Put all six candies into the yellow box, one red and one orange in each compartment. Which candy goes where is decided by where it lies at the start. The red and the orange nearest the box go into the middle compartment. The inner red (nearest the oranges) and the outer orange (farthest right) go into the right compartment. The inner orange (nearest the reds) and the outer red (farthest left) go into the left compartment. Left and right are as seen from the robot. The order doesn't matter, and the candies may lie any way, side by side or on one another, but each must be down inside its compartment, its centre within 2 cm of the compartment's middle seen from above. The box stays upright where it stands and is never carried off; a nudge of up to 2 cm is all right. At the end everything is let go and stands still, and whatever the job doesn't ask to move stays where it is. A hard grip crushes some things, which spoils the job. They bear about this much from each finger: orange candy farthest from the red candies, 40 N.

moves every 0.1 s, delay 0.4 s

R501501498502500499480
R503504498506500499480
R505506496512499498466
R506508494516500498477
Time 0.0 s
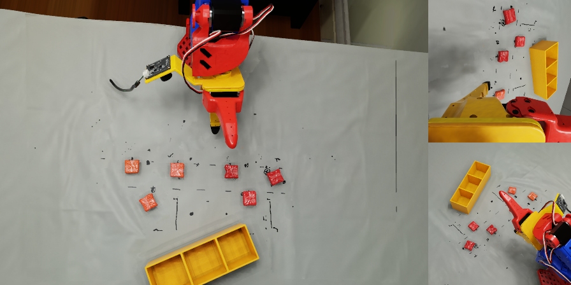C576 R508603275503580441493559580115

R508511493521500498466
R510510492523501499476
R510511492525502500465
R510511492525502501477
R509509493522502502486
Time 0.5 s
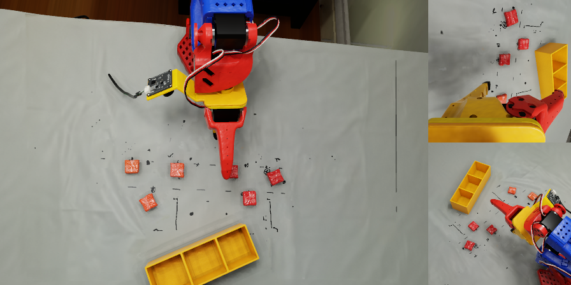C576 R510605272504592460495540592065

R507508495519502502500
R505506497514501502500
R504505499510501502500
R503504501506500501500
R503503502503499501500
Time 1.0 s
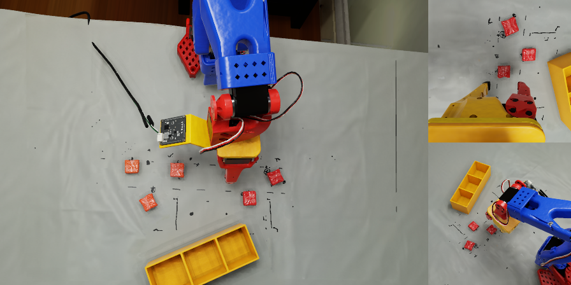C576 R514608267501600493500507600037

R502503503
R502503502
R502503502
R501503503
R501501502
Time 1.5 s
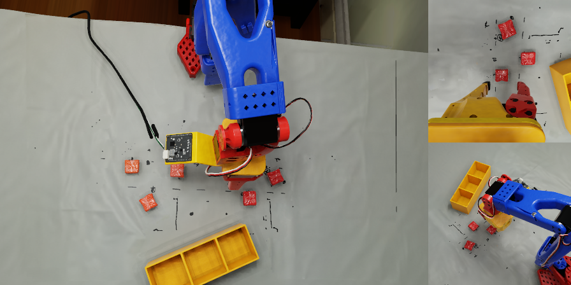C576 R514609266500600498500502600037

hold
hold
hold
hold
R500507500
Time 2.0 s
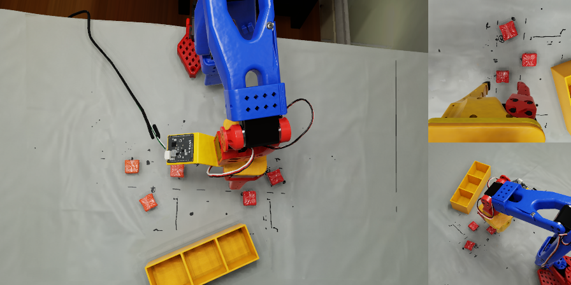C576 R515609267500600499500501600037

R500515500
R500515499
R500513500
R500509500500501500492
R500505501500501500492
R500502500500500500484
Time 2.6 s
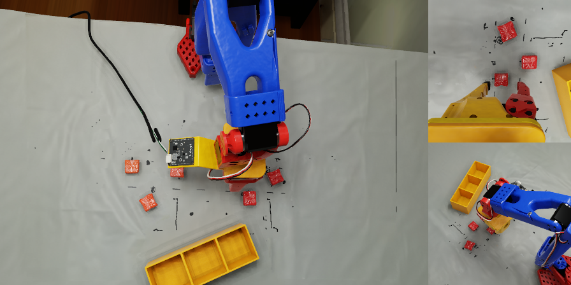C576 R515613266500600499500501600037

R500501500500500500488
R500501502501500500492
R500501502
R498495498499499500500
R496488495498498500500
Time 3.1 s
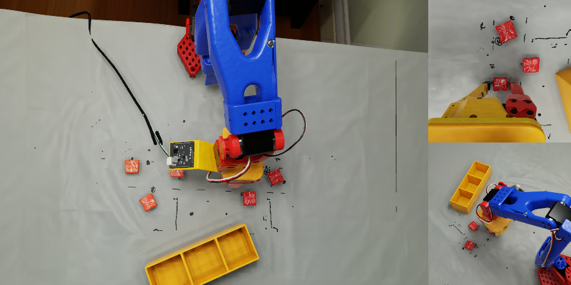C576 R515615265500600499501501600021

R490483487496495499500
R485480478494492499500
R481478474492490500500
R480478472491488501500
R482483477493491501500
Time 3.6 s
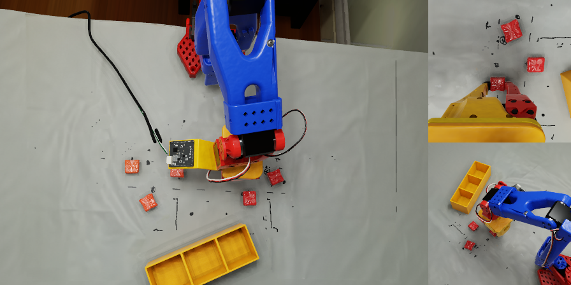C576 R514613265500600501496499600020

R486487483494493501500
R492493491497496501500
R495496496
R497498499
R497497499
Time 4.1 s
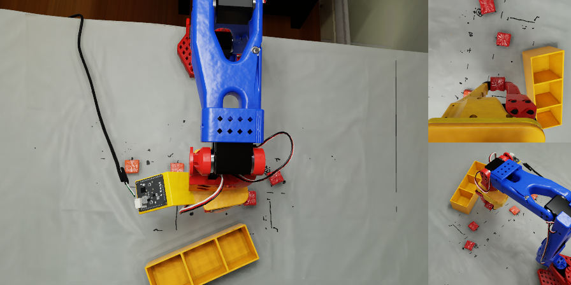C576 R507603253500599488477512597020

R497497499
R497498499
R498498499
R499499499
hold
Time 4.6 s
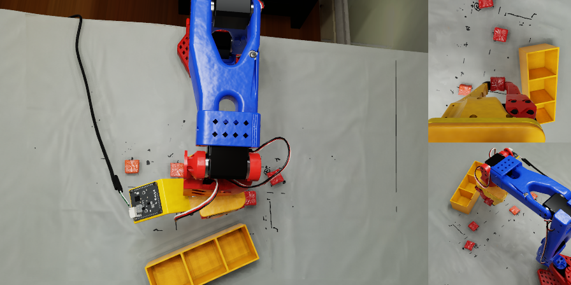C576 R506603253500599488477512597020

hold
hold
hold
R496496495499497501500
R492492490497494502500
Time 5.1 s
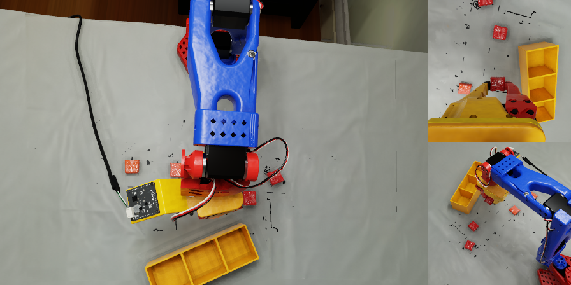C576 R505602252500599487476513596020

R485495480494487504500
R480499473492480506500
R479501468490475508500
R481501466490471511500
R487501468488469513500
R492501470486468515500
R496501477489473514500
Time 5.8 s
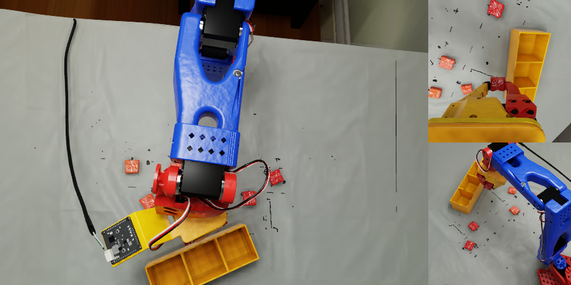C576 R497600241496596474442519579020

R497501483491479512500
R498507491496488507500
R499512496501495502500
R500516499504498500500
R500516500504500499500
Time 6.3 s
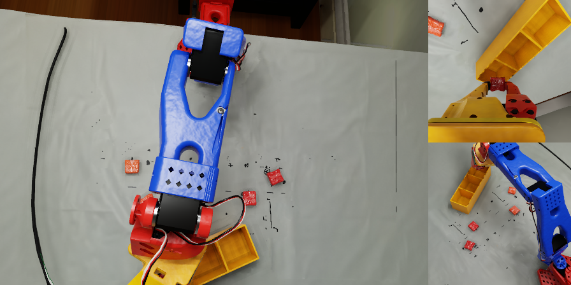C576 R494600228492587452409513539020

R500513500503500499500
R500509500
R500504499
R500502499
hold
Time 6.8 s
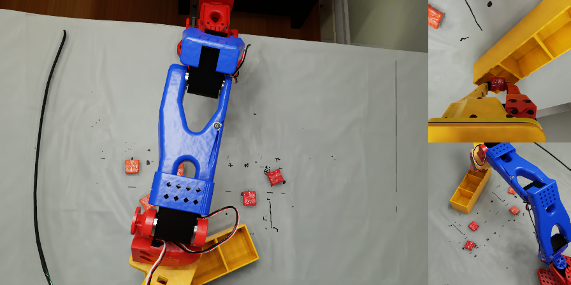C576 R494607228493590457408510537020

R501502501
hold
hold
hold
hold
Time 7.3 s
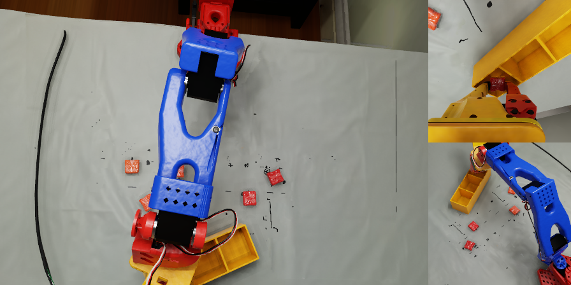C576 R494607228492590457408510537020

R500498499500501500504
R499495499499502499500
R499488502498503499500
R499481505499503499500
R494480518506511495511
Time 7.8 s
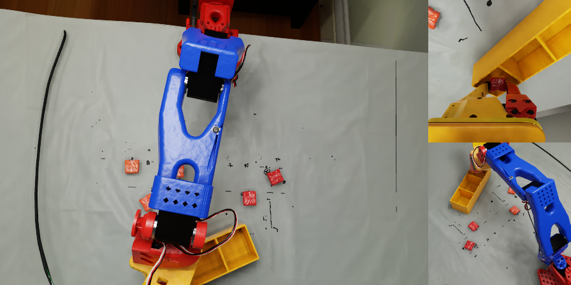C576 R494607227492589456407510537022

R490484531513519491510
R486496539518526490507
R484508543522530489500
R486518542522528490500
R488519536517526492500
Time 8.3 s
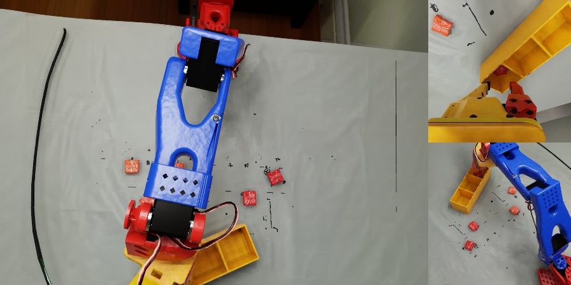C576 R491601236493595469417511554032

R494517524512517495500
R497513512507508497500
R500508505503503499500
R500503502
hold
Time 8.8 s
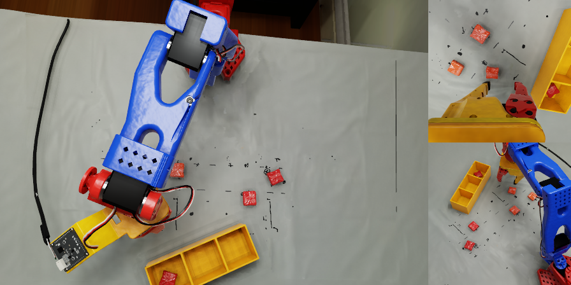C576 R485608253500600499445500584033

hold
hold
R499507501
R499514502
R500514503500502500500
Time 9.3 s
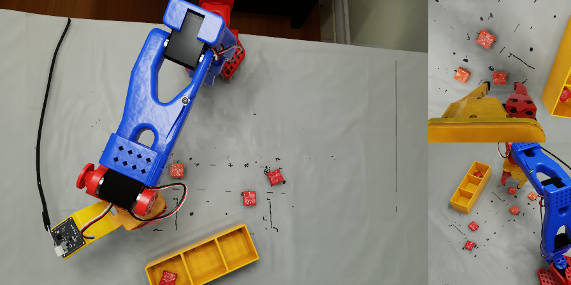C576 R485609253500600501447500585033

R500513503
R500508502501501500496
R500505501
R500503501501501500486
R500502501501501500488
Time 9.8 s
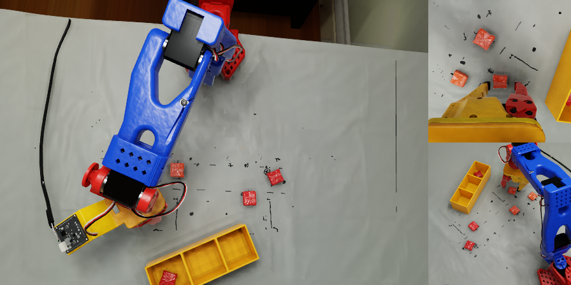C576 R485614253500600499448501586033

R500501501501500500491
hold
R502492497499497500500
R505483494497493501500
R513474486494486502500
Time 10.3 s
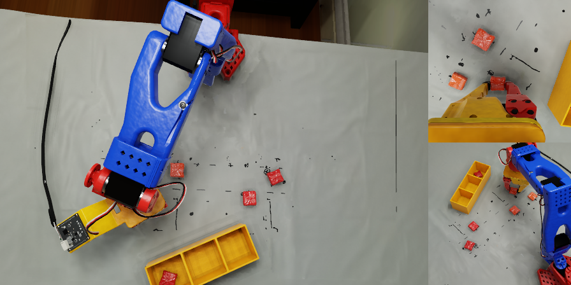C576 R484615254500600499449501586020

R520469478491480503500
R517474482493483503500
R510482491497490501500
R505490496499495501500
R504495497498497501500
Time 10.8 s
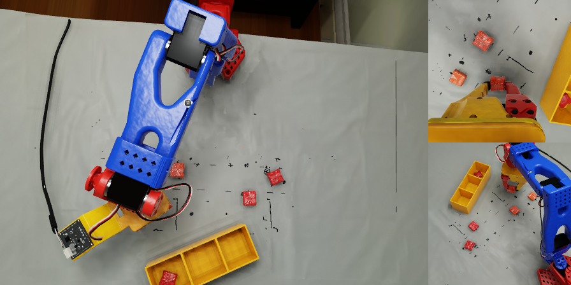C576 R488608250499600496438502579020

R503497499499497500500
R503498498
R503498498
R503498499
R502498499
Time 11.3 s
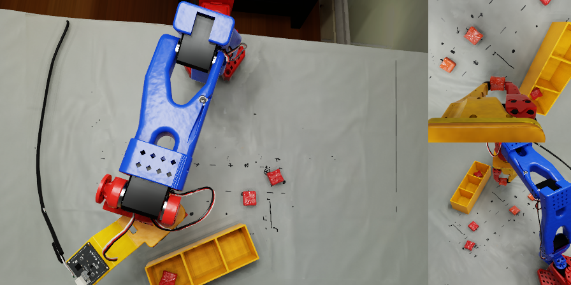C576 R490604248498600493433504574020

hold
hold
hold
hold
R507494492495493502500
R515489484490486503500
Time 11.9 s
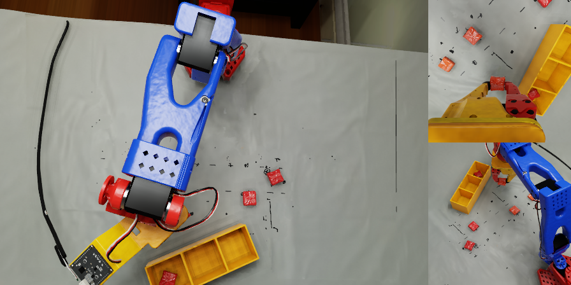C576 R491603248498600493432504573020

R525494474486477505500
R532498466482472506500
R529501472485476505500
R522501479488483504500
R510507489496492502500
R503512496502498500500
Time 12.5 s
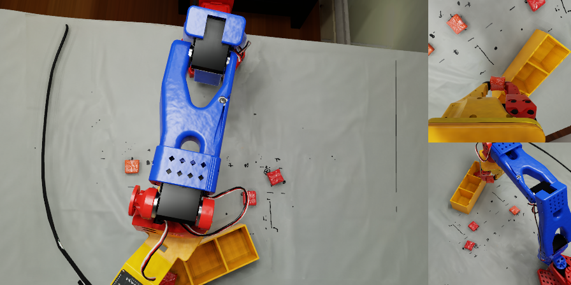C576 R500600238497596473413510547020

R499515499504500500500
R499516501505500500500
R499512500504500500500
R499508499
R499504499
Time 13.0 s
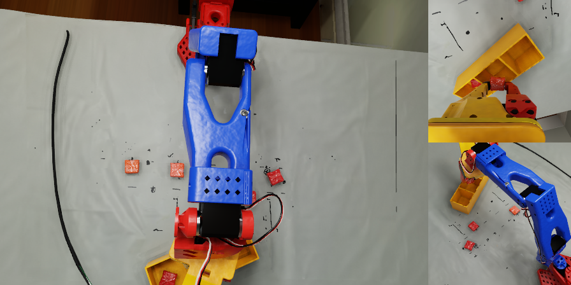C576 R506604233499594467406510533020

R499502500
R499502499
R499502499
R500502500
hold
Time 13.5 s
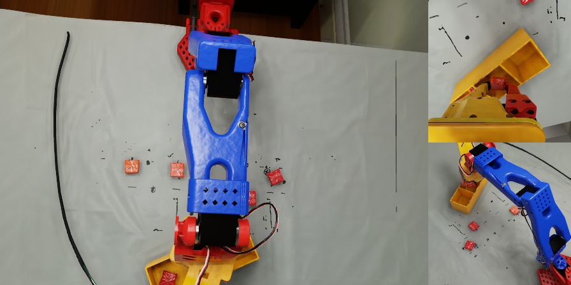C576 R506607233499595470406509533020

hold
hold
hold
R500498499499501500504
R500495499498500500500
R500488499497500500500
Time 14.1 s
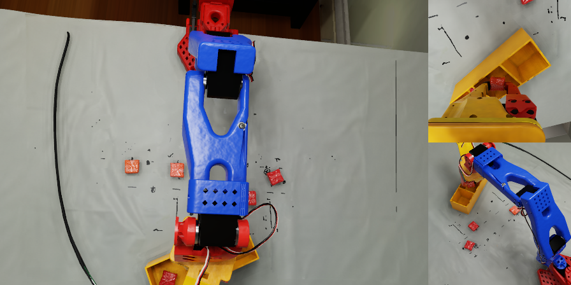C576 R506607233499595470406509533020

R500482499496500500500
R494481504498506499500
R489484511502512497500
R482491521507519496500
R475499530511525495500
R470503537512532494511
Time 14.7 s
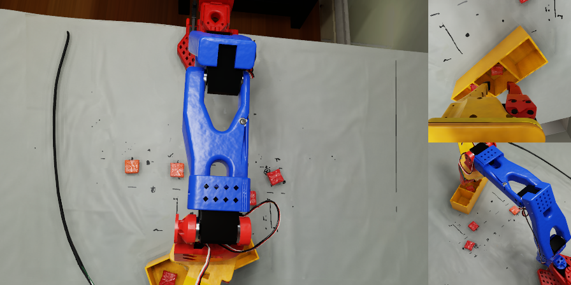C576 R506603233499595468406510532023

R468502540510537494511
R467507541509539494507
R468513541509541494500
R471515537508539495500
R473514533507536496500
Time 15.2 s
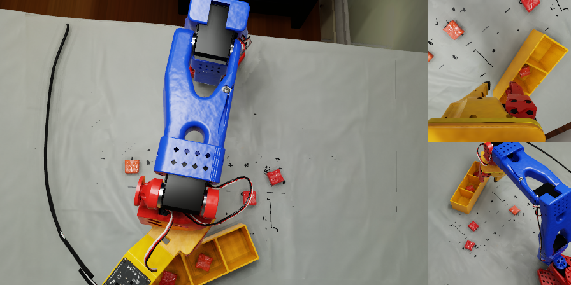C576 R492602249496599485437509577032

R481512525506527496500
R488510518505519497500
R495505509502510498500
R498502504501504500500
hold
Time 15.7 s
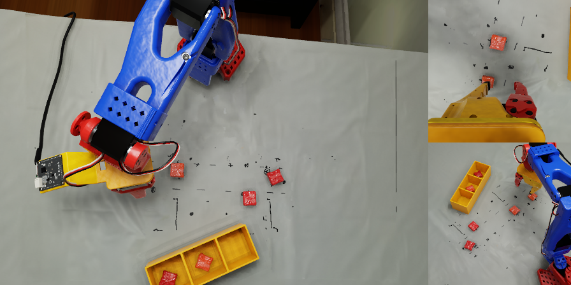C576 R480608264499600499487501599033

R499500502
hold
hold
hold
hold
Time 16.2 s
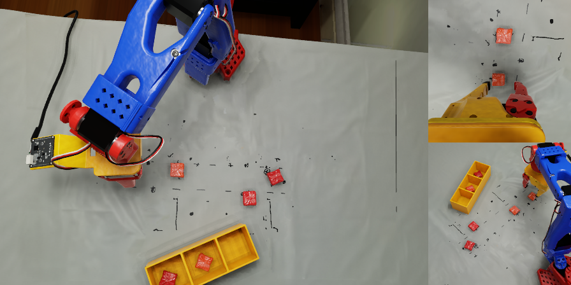C576 R479609266500600500494500600033

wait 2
R500507501
R499514501
R499515502500501500500
R499514503
R499508502
R500504501
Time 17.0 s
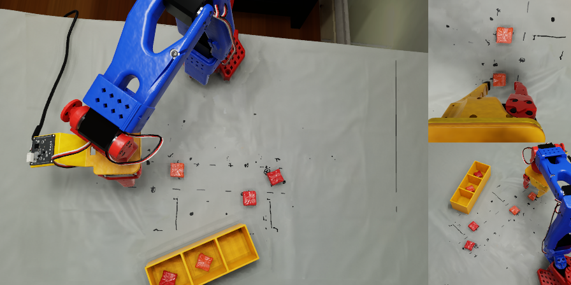C576 R478611266499600499496501600033

R500502500500500500485
R500502500500500500485
R500501499500500500490
hold
R501495497499499501500
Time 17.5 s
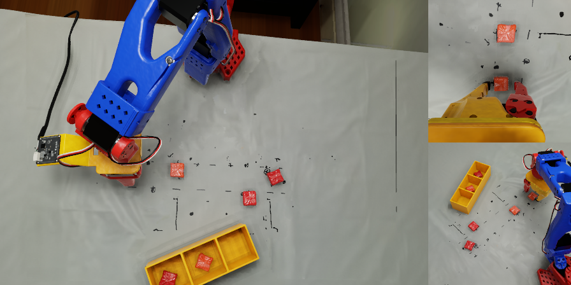C576 R478615267500600500497500600025

R501488494498498502500
R504482486496497503500
R506478480494496504500
R509477475493494504500
R511479474493495503500
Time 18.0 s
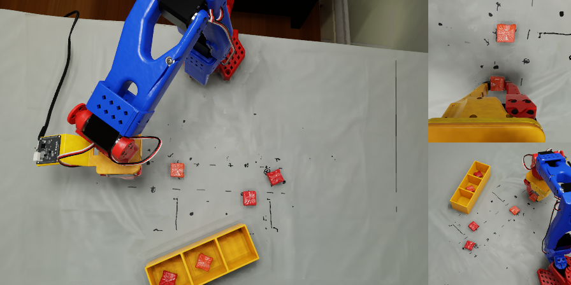C576 R478615268501600501497499600020

R510483479494496503500
R508487484495496502500
R505492491497497501500
R503496495
R502498498
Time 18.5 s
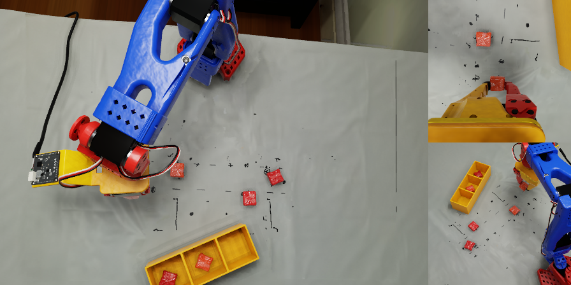C576 R482604257495599490492510599020

R502498498
R502498498
R502498498
R502499498
hold
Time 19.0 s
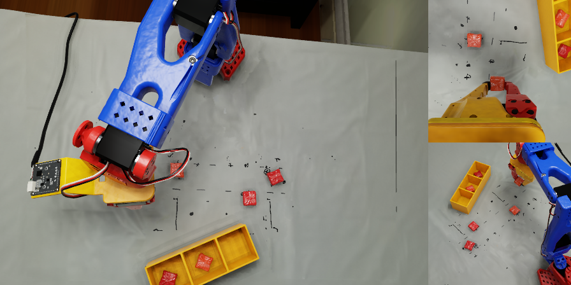C576 R482603256494599488491511599020

hold
hold
hold
R504496491497499501500
R507492483494499502500
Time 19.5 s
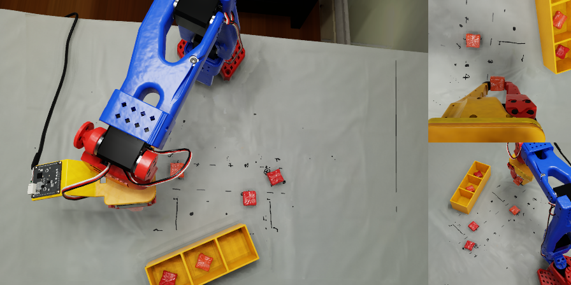C576 R483602254494599487490512599020

R513494468489499502500
R517498458487499502500
R519500453484499501500
R519500453482500500500
R515500464484501500500
R511500474486501500500
R504502488494501500500
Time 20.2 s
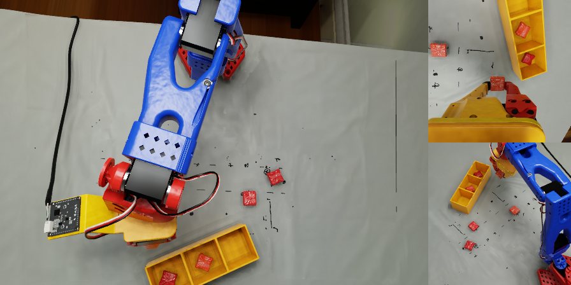C576 R489600239492595469488529595020

R501506497501500499500
R500509500503501499500
R500512500503501499500
R499510500503500499500
R499507500
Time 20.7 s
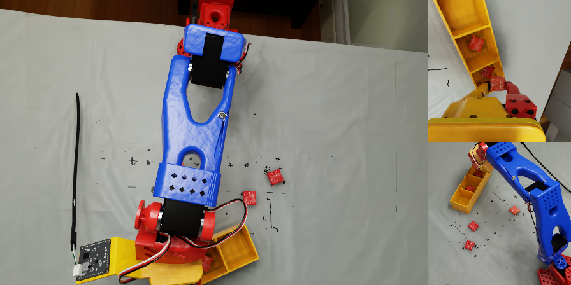C576 R494602227493589454489545589020

R499503500
hold
hold
hold
hold
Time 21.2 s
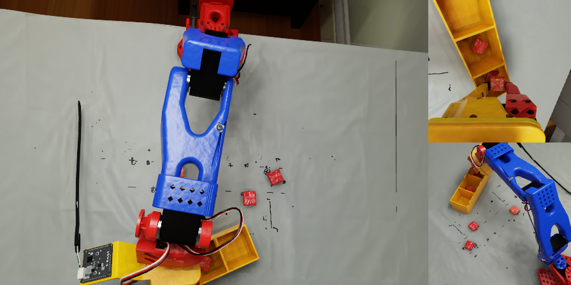C576 R494605227493590457489542590020

hold
hold
hold
R500497499499500500504
R500494498498500500500
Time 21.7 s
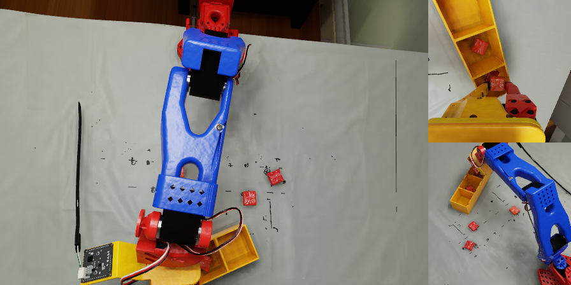C576 R494606227493590458489542590020

R500488498497500500500
R500483499496500500500
R498483511502501500500
R498484521508502498500
R498494537514504497511
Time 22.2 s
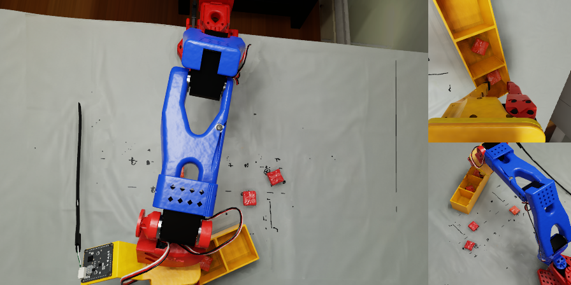C576 R494605228493590458489542590023

R499504549517504497511
R499511557519504496507
R499515560520504496500
R498516553518505496500
R499515544514506496500
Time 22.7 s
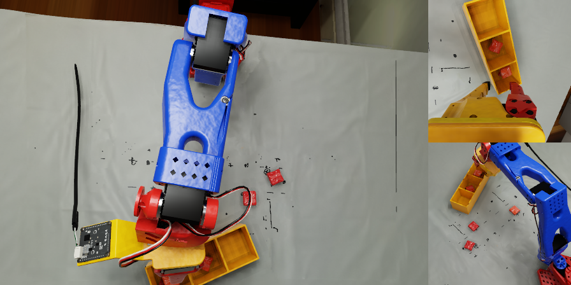C576 R495601241495596472492528596032

R499511527508504498500
R499507513504502499500
R498503504
R498501502
R498499500
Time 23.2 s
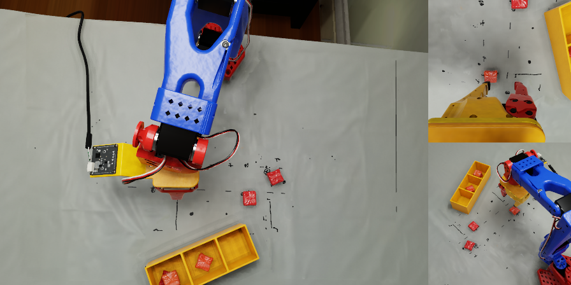C576 R495608264500600500501500600033

R498499500
R498499500
hold
hold
hold
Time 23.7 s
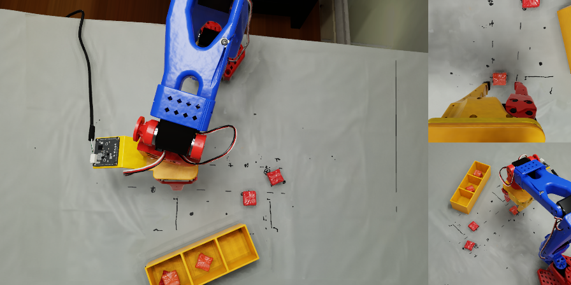C576 R495609265500600501502499600033

hold
R500508502
R501516503502501500500
R501516504
R501514503
R501510502
R500506502
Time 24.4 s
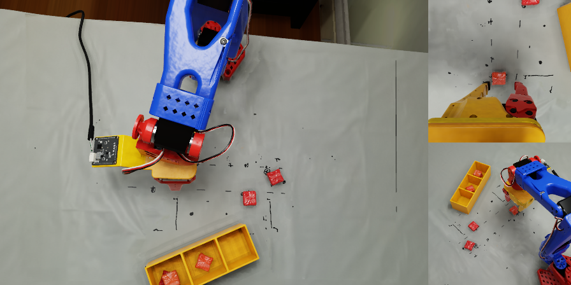C576 R495611265499600498502502600033

R500503501500500500486
R500502501501500500486
R500501501501500500490
R500501502
R501494499500501500500
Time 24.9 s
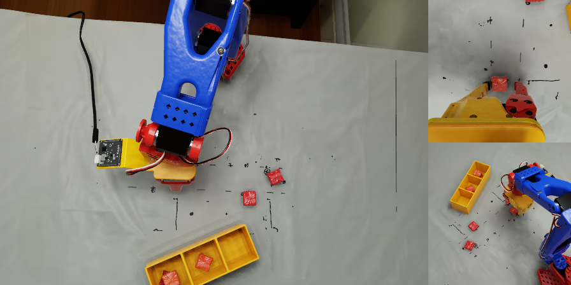C576 R495615266500600499502501600029

R502488496499501500500
R506482490497502501500
R510478484495502501500
R513478481496502501500
R514480482497503500500
